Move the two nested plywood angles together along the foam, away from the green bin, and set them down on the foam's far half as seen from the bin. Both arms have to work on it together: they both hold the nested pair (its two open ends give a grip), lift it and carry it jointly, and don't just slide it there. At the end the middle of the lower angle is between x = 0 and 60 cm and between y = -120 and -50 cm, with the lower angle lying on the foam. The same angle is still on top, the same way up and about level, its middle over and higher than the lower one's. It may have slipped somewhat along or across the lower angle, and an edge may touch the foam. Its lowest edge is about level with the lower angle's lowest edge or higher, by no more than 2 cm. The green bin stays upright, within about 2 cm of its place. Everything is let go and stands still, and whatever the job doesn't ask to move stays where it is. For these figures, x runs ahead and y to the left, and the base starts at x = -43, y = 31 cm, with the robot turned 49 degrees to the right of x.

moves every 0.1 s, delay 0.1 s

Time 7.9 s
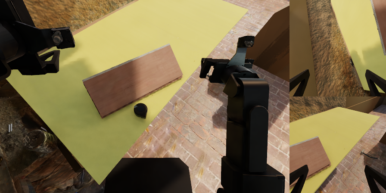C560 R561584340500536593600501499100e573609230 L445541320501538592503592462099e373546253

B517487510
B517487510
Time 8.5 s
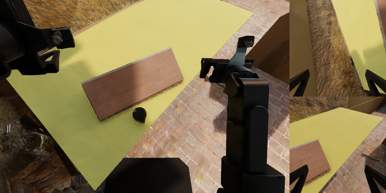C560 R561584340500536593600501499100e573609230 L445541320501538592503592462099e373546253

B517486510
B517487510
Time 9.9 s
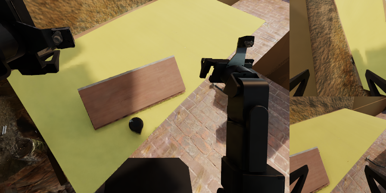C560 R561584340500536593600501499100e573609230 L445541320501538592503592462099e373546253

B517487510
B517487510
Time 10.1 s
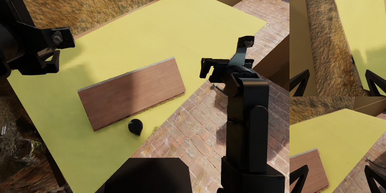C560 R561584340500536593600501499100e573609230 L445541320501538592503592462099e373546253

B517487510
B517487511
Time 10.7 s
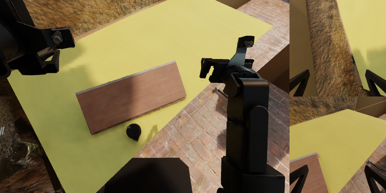C560 R561584340500536593600501499100e573609230 L445541320501538592503592462099e373546253

B517487510
B517487510
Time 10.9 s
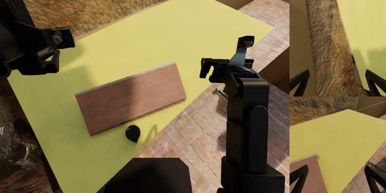C560 R561584340500536593600501499100e573609230 L445541320501538592503592462099e373546253

B517487511
B517487511
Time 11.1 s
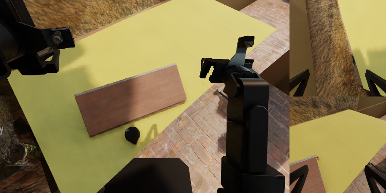C560 R561584340500536593600501499100e573609230 L445541320501538592503592462099e373546253

B516487510
B516487510
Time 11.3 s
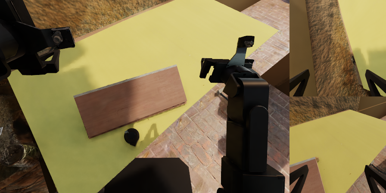C560 R561584340500536593600501499100e573609230 L445541320501538592503592462099e373546253

B516486510
B517486510
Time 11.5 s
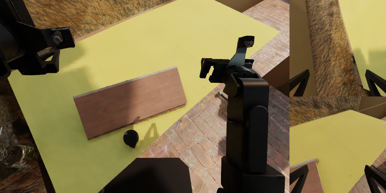C560 R561584340500536593600501499100e573609230 L445541320501538592503592462099e373546253

B517486510
B517486510
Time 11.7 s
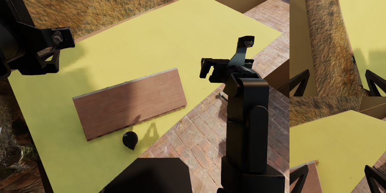C560 R561584340500536593600501499100e573609230 L445541320501538592503592462099e373546253

B517487510
B517487510
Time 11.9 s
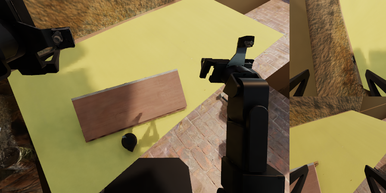C560 R561584340500536593600501499100e573609230 L445541320501538592503592462099e373546253

B516487511
B516487510
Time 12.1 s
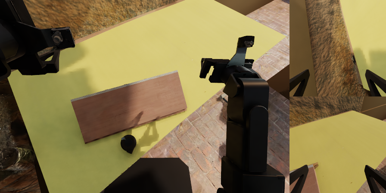C560 R561584340500536593600501499100e573609230 L445541320501538592503592462099e373546253

B516487511
B516487510
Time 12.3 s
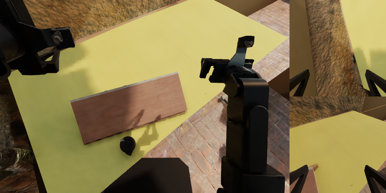C560 R561584340500536593600501499100e573609230 L445541320501538592503592462099e373546253

B517486510
B517486510
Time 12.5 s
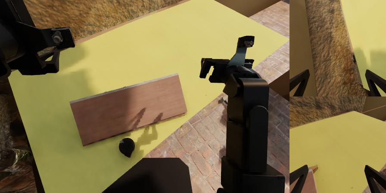C560 R561584340500536593600501499100e573609230 L445541320501538592503592462099e373546253

B517486511
B517486511
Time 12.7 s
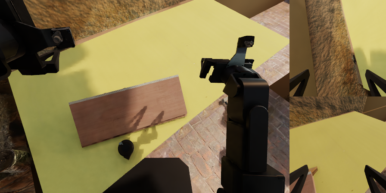C560 R561584340500536593600501499100e573609230 L445541320501538592503592462099e373546253

B516487510
B516487510
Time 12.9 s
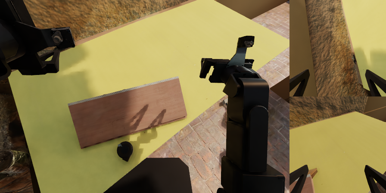C560 R561584340500536593600501499100e573609230 L445541320501538592503592462099e373546253

B516487510
B516487510
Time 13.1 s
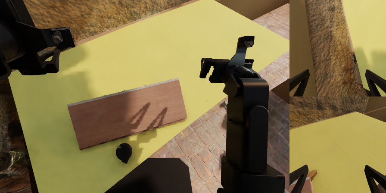C560 R561584340500536593600501499100e573609230 L445541320501538592503592462099e373546253

B517486510
B517486510
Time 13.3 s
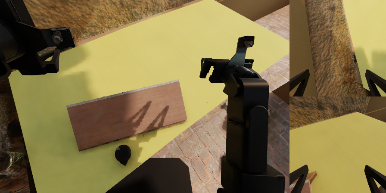C560 R561584340500536593600501499100e573609230 L445541320501538592503592462099e373546253

B517486510
B517486510
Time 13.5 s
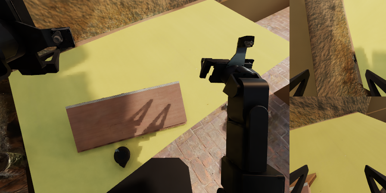C560 R561584340500536593600501499100e573609230 L445541320501538592503592462099e373546253

B516487510
B516487510
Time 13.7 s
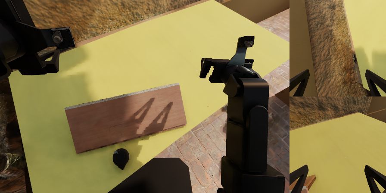C560 R561584340500536593600501499100e573609230 L445541320501538592503592462099e373546253

B516487510
B516487510
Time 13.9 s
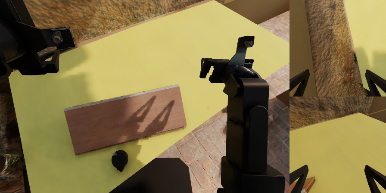C560 R561584340500536593600501499100e573609230 L445541320501538592503592462099e373546253

B516486510
B517486510
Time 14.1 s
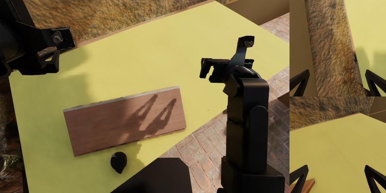C560 R561584340500536593600501499100e573609230 L445541320501538592503592462099e373546253

B517486510
B517486510
